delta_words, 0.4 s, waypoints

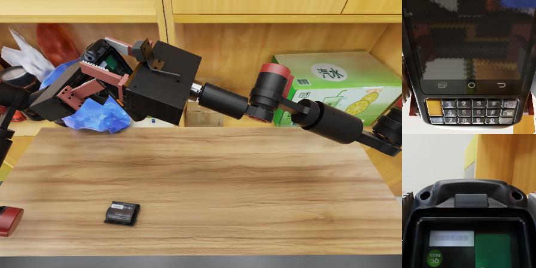R -166 162 307, -94 -30 17, 20 -6 98, 68. L -170 193 310, 87 -45 -20, 19 -7 98, 70. Base. Head 0 50. Camera 559, 0 76 64, 100 0 0

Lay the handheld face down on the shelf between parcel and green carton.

R right 100 up 65 away 5 tipnear 1 cw 13 tipright 21 close 14 L right 0 tipaway 0 open 1 B500500500
